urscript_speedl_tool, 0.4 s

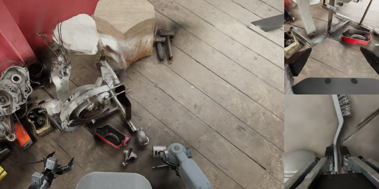R 192 1486 272, 1 100 0, 18 0 -98, 10. L -364 1271 282, 24 56 79, 96 -1 -28, 101. Camera 1500, 2 90 44, 100 -2 0

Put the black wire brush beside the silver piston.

speedl(in_tool([0.000, 0.000, 0.000, 0.00, 0.00, 0.00]), a=5) # right
rq_move(173) # right
speedl(in_tool([0.000, 0.000, 0.000, 0.00, 0.00, 0.00]), a=5) # left
rq_move(0) # left
